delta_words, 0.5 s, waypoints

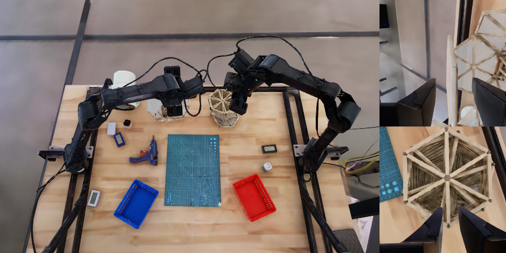R 168 876 527, -33 94 9, 30 1 96, 15. L -73 885 579, -10 74 67, 4 67 -74, 33. Camera 1054, 0 91 42, 100 0 0

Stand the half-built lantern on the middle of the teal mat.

R up 1 away 1 tipaway 1 open 1 L left 2 down 6 away 6 tipaway 0 open 1
